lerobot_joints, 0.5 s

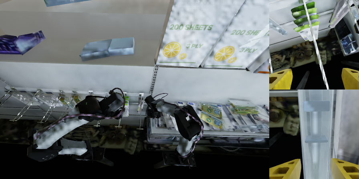R joints 32 106 64 -43 6 31, 292 -148 26, 12 -4 -99, 1 -100 4, 36. L joints -58 75 91 -79 -22 -37, 199 112 306, 54 -14 -83, -27 -96 -1, 59. Camera -99 -8 882, 62 2 -79, 5 -100 1
{"right_j1.pos": 31.7, "right_j2.pos": 106.5, "right_j3.pos": 64.1, "right_j4.pos": -43.1, "right_j5.pos": 5.6, "right_j6.pos": 30.9, "right_grip.pos": 38, "left_j1.pos": -57.8, "left_j2.pos": 75.3, "left_j3.pos": 91.0, "left_j4.pos": -79.3, "left_j5.pos": -22.3, "left_j6.pos": -36.9, "left_grip.pos": 63}

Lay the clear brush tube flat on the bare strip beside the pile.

{"right_j1.pos": 31.1, "right_j2.pos": 96.2, "right_j3.pos": 72.3, "right_j4.pos": -61.3, "right_j5.pos": 5.8, "right_j6.pos": 30.3, "right_grip.pos": 63, "left_j1.pos": -57.8, "left_j2.pos": 75.3, "left_j3.pos": 91.0, "left_j4.pos": -79.3, "left_j5.pos": -22.3, "left_j6.pos": -36.9, "left_grip.pos": 63}
